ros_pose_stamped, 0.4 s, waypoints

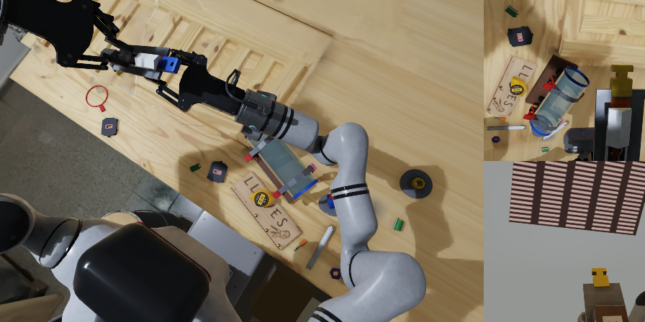R 320 152 440, -22 91 35, -97 -16 -18, 30. L 299 185 480, 29 -57 -77, 96 20 21, 17. Camera 228 -95 763, 11 19 -97, 54 -84 -10
right_pose: {position: {x: 0.3196, y: 0.1518, z: 0.4396}, orientation: {x: -0.478, y: 0.309, z: 0.594, w: 0.568}}
right_gripper: {position: 0.0297}
left_pose: {position: {x: 0.2994, y: 0.1845, z: 0.4801}, orientation: {x: 0.621, y: 0.707, z: -0.125, w: 0.313}}
left_gripper: {position: 0.0173}

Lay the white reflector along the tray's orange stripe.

right_pose: {position: {x: 0.3150, y: 0.1543, z: 0.4377}, orientation: {x: -0.497, y: 0.295, z: 0.587, w: 0.567}}
right_gripper: {position: 0.0000}
left_pose: {position: {x: 0.2989, y: 0.1837, z: 0.4800}, orientation: {x: 0.623, y: 0.706, z: -0.125, w: 0.313}}
left_gripper: {position: 0.0000}
